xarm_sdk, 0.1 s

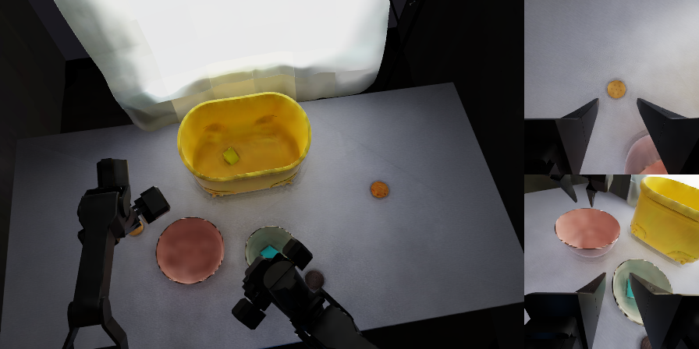R 341 11 96, 62 44 -65, 66 -73 14, 34. L 478 278 61, 21 11 -97, 48 -88 0, 56. Camera 149 20 996, 41 -5 -91, -12 -99 0
right.set_servo_cartesian([340.7, 11.0, 96.1, 167.6, -48.5, 51.6])
right.set_gripper_position(332)
left.set_servo_cartesian([477.6, 278.1, 61.1, 180.0, -13.6, 28.5])
left.set_gripper_position(554)

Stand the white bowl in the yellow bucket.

right.set_servo_cartesian([340.5, 12.1, 74.8, 167.7, -49.2, 51.3])
right.set_gripper_position(331)
left.set_gripper_position(556)
